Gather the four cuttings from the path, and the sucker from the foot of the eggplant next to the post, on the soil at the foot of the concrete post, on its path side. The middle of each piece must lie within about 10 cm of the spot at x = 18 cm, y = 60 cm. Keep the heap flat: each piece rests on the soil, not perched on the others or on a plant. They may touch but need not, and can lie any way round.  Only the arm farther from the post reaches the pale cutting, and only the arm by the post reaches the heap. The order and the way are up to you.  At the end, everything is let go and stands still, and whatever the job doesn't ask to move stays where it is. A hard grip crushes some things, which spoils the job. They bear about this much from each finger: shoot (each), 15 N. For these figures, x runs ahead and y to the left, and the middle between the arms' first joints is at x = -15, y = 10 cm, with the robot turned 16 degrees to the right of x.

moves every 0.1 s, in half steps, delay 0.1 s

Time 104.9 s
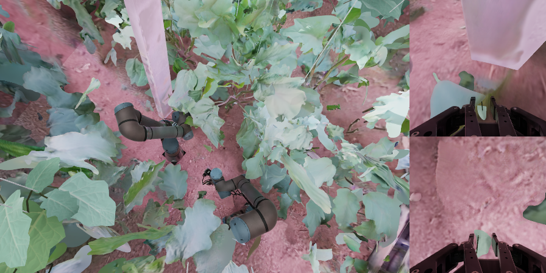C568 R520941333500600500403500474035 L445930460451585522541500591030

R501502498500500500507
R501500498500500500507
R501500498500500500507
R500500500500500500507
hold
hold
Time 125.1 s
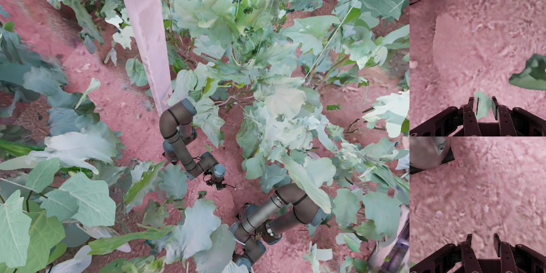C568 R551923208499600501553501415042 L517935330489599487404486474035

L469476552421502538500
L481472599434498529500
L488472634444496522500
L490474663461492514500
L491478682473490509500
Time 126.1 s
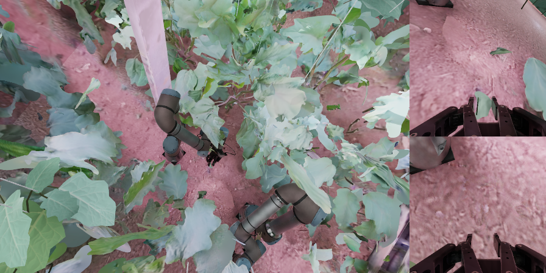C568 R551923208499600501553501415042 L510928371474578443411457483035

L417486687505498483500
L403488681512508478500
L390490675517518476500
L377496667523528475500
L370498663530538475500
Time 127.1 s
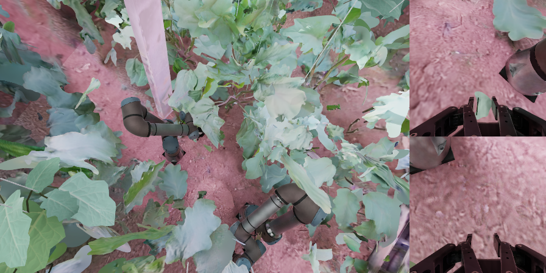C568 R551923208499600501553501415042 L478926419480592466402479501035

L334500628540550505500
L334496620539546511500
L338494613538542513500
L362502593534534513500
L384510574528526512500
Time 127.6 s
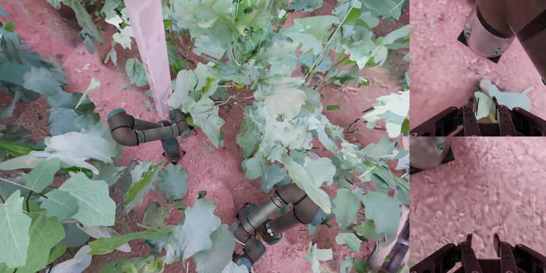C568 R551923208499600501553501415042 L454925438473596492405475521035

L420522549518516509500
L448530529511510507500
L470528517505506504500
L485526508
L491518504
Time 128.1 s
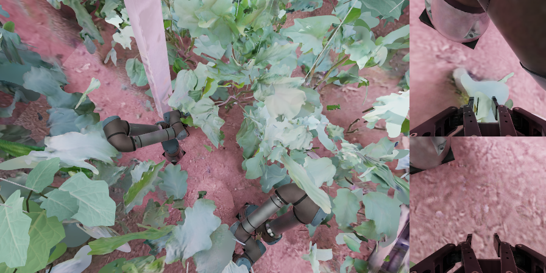C568 R551923208499600501553501415042 L443928446469595504409469526035

L496512501
L496508501
L496506499
L496504499
L498504499
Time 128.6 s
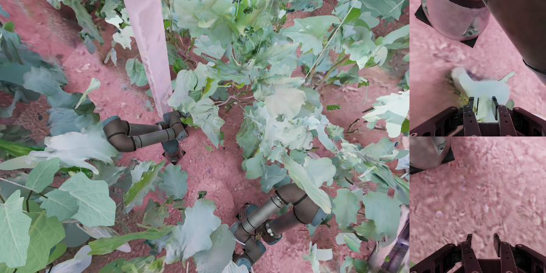C568 R551923208499600501553501415042 L442929446469595505409469527035

hold
hold
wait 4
L500498500500500500507
L500498500500500500507
L500498500500500500507
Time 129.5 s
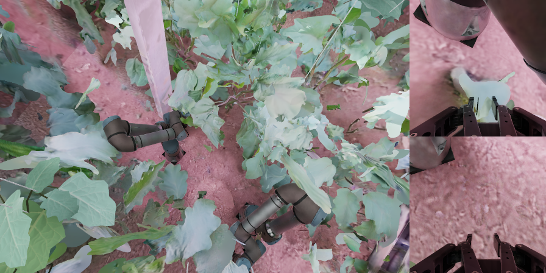C568 R551923208499600501553501415042 L442930446468595504409468527035

L500498500500500500507
hold
hold
hold
hold
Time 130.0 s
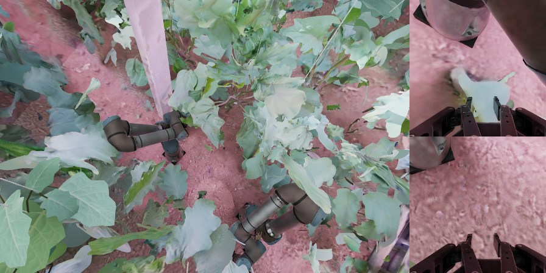C568 R551923208499600501553501415042 L442930446468595504409468527042

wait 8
L500494500
L500486500
L515478490496498499540
L531470479491498495540
L569478455479496492540
L601486434470494488540
L632498412463490486534
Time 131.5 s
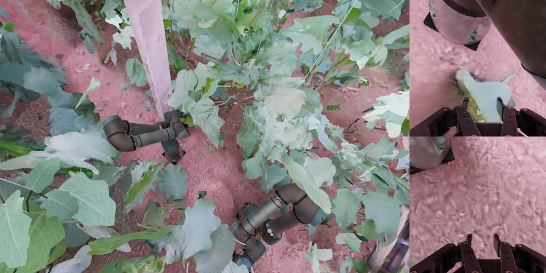C568 R551923208499600501553501415042 L446927444470595501408471527060

L655506396457488484520
L667510382455484483506
L672512373452482485505
L669510362451476491500
L665508355452472495500
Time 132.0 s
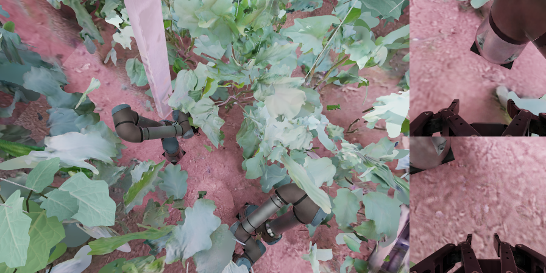C568 R551923208499600501553501415042 L468927429479595478405485526087

L655506344453470504500
L647506335454470510500
L633508327458476515500
L620510319463484521500
L600514310472500519500
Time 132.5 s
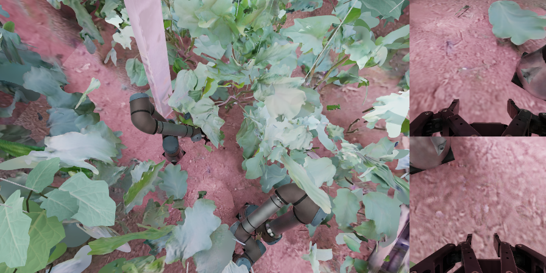C568 R551923208499600501553501415042 L492929405483587453402488514087

L583516303479514517500
L559518294487530511500
L540520289492542506500
L517520287499546502500
L499520284504550499500
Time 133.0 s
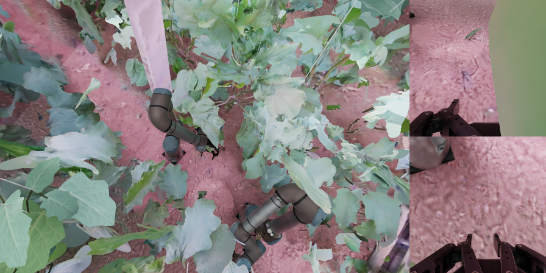C568 R551923208499600501553501415042 L504931376472580446404483524087

L484516286518542503500
L474514287528532506500
L471502291552512508500
L470490295570492509500
L473472310582472502500
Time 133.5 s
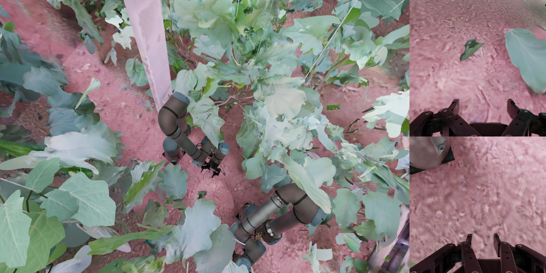C568 R551923208499600501553501415042 L503933344461584462411476539087

L476458325591456494500
L480454362578454486500
L484456392565458483500
L490468431544470485500
L493478459525482490500
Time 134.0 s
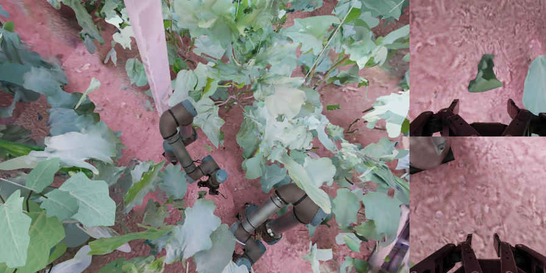C568 R551923208499600501553501415042 L500928320467594493406468510087

L496488478514490494500
L497494489507496498500
L497498495
hold
hold
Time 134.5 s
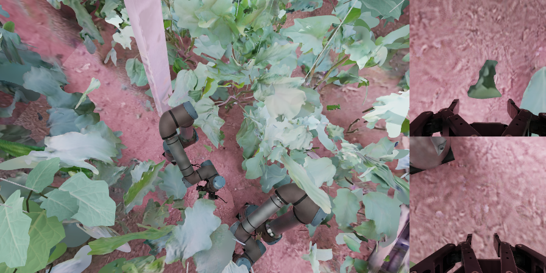C568 R551923208499600501553501415042 L499926317471596499404471501087

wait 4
L498506499
L496510499499500502500
L492522498501498504500
L488532497500498506500
L484540498500498506500
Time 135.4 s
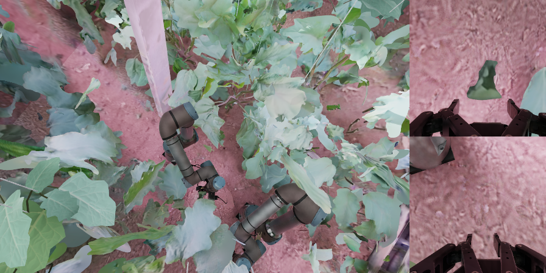C568 R551923208499600501553501415042 L499927316470595499405470501087

L484544498
L484544500
L484544500
L485540500
L485536500
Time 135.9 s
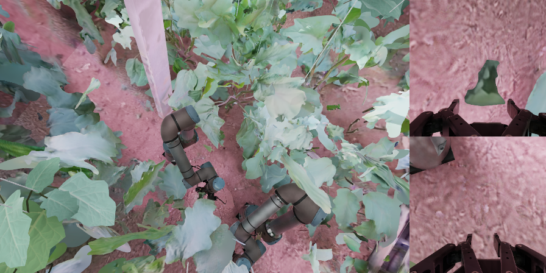C568 R551923208499600501553501415042 L497933316468595499405468501087

L487532501
L489530501
L491526502
L491524502
L491520502
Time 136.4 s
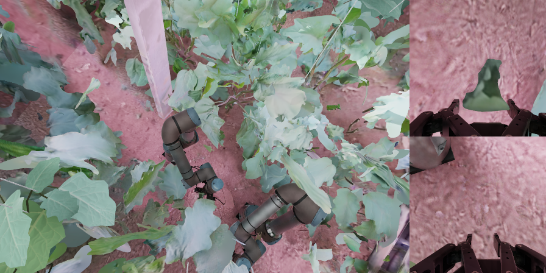C568 R551923208499600501553501415042 L495938316468595499405468501087

L493518502
L494514500
L496510501
L498506501
L498504501
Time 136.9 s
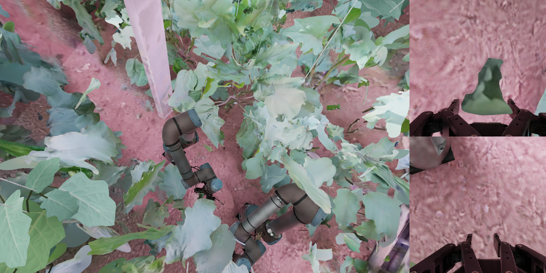C568 R551923208499600501553501415042 L494941316468595499405468501087

hold
hold
hold
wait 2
L500500500502500501488
L500500500502500501488
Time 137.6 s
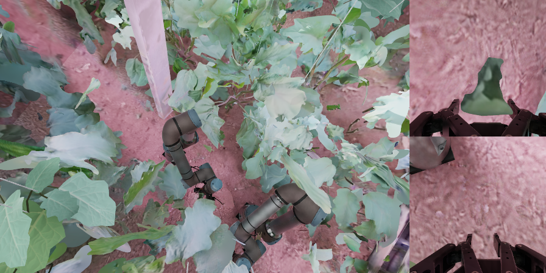C568 R551923208499600501553501415042 L494941316468595499405468501087

L500500500502500501488
hold
hold
hold
hold
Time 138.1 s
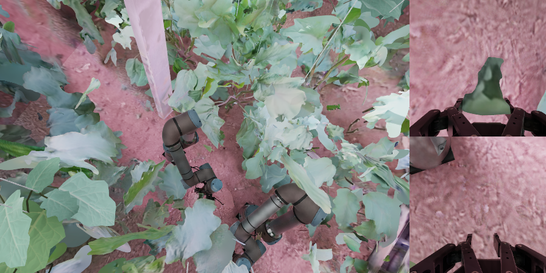C568 R551923208499600501553501415042 L494941316467594500406467500075

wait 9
L500500500498500499505
L500500500500500500505
L500500500500500500505
L500500500500500500505
hold
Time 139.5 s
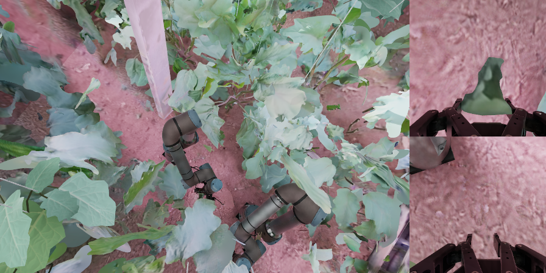C568 R551923208499600501553501415042 L494941316467595500405467500080

hold
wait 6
L500500500500500500494
L500500500500500500494
L500500500500500500494
hold
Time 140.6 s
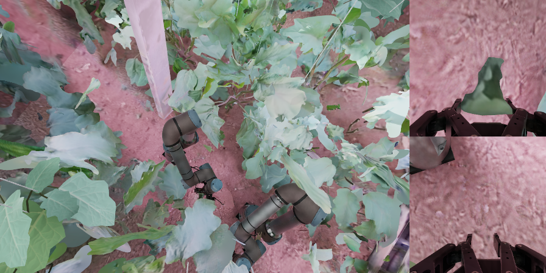C568 R551923208499600501553501415042 L494941316467595500405467500076

hold
hold
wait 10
L500500500500500500505
L500500500500500500505
L500500500500500500505
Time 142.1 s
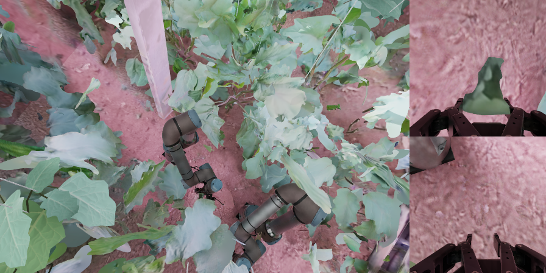C568 R551923208499600501553501415042 L494941316467595500405467500074

L500500500500500500505
hold
hold
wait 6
L500500500500500500494
L500500500500500500494
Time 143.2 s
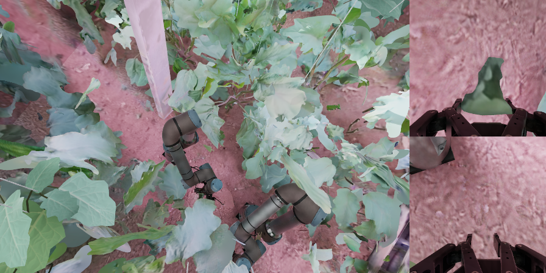C568 R551923208499600501553501415042 L494941316467595500405467500079

L500500500500500500494
hold
hold
hold
hold
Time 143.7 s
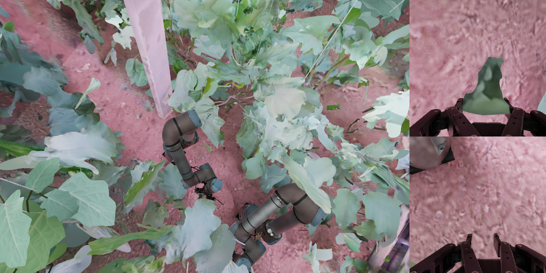C568 R551923208499600501553501415042 L494941316467595500405467500074

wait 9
L500496500
L500492500
L500484500
L500474500
L501468498
L502462499
L502466499
L502472499
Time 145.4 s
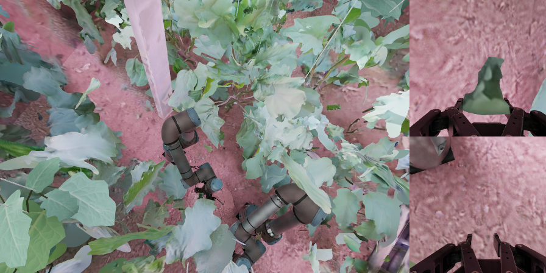C568 R551923208499600501553501415042 L494938316467595500405467500074

L502480499
L502486499
L501492498
L501494498
hold
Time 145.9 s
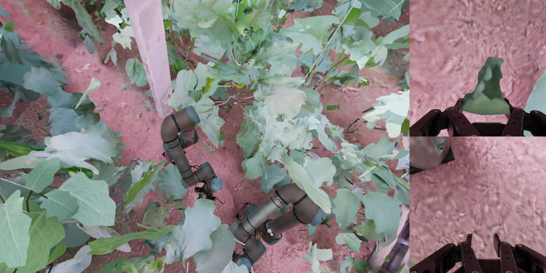C568 R551923208499600501553501415042 L494935316467595500405467500074

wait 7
L502500509493506502500
L506498516484512506500
L514496541464524511500
L520496564448534515500
L529494597428542511500
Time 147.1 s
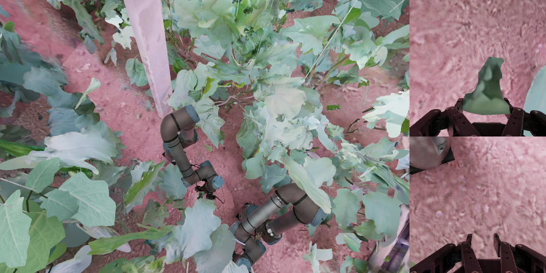C568 R551923208499600501553501415042 L494934318465594495406466507074

L534494624415546508500
L540494650415536499500
L543494667421526493500
L544492678437508489500
L542492686454496487500
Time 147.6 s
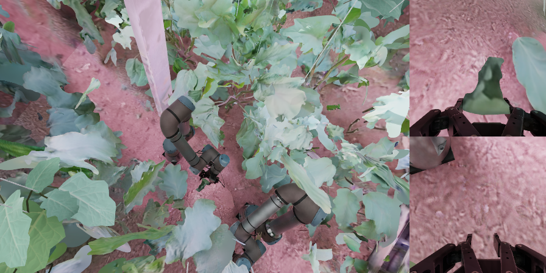C568 R551923208499600501553501415042 L500933336458585467412471539074

L537492691468484489500
L531492695480476490500
L520492698488472490500
L509490700495470488500
L495488700502474484500
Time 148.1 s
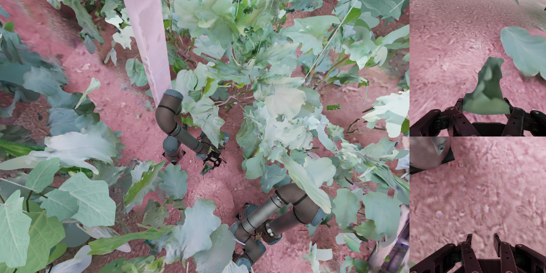C568 R551923208499600501553501415042 L506931365466580450408483536074

L483488699507480481500
L468486699515490475500
L458484698523498471500
L446484697532512467500
L438482695538522467500
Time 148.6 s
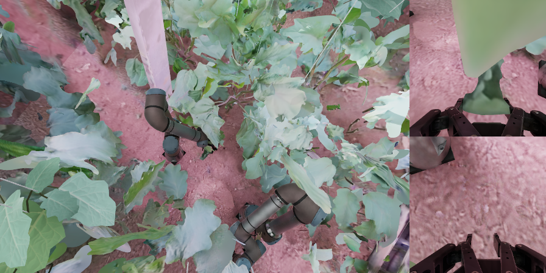C568 R551923208499600501553501415042 L504929395480585452404493527074

L428484692545534471500
L421484690549544474500
L413486688553554481500
L407488686553562488500
L400488684553568496500
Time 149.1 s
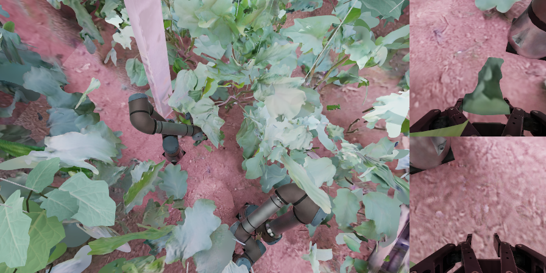C568 R551923208499600501553501415042 L494927424488596476410500543074

L394488680553570504500
L387488676551568512500
L384486673550564516500
L377486667551550518500
L372484664550540520500
